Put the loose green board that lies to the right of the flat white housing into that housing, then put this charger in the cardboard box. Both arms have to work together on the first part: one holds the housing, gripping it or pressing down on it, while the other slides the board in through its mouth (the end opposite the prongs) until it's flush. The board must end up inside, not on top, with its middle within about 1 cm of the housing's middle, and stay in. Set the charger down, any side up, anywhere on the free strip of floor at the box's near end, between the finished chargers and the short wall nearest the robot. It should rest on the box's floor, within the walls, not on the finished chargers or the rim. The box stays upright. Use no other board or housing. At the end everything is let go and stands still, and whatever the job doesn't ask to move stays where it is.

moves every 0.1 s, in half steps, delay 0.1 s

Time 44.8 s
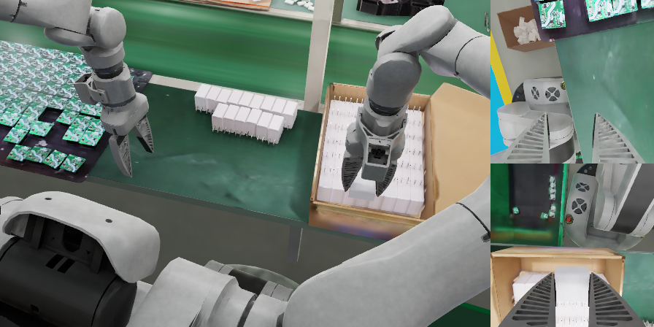C548 R560711413504599509402502521053e582604335 L442721442509600496546499589071e390579398

R499496503
R499496503
R499496503
R499496503
R499496503
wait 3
R500528504
R502556508
R501576502
R497574499
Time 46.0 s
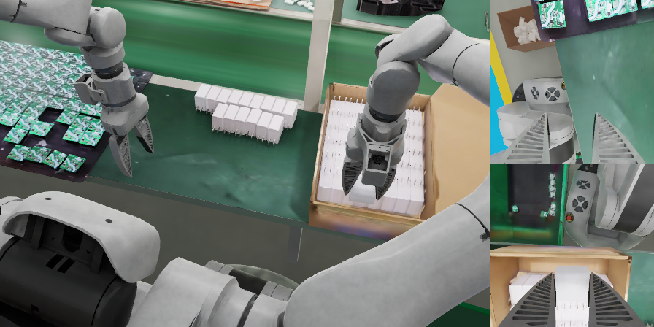C548 R561717415504599510402502521053e582607336 L442721442509600496546499589071e390579398

R495560499
R493550497
R495544499
R496538500e500532504
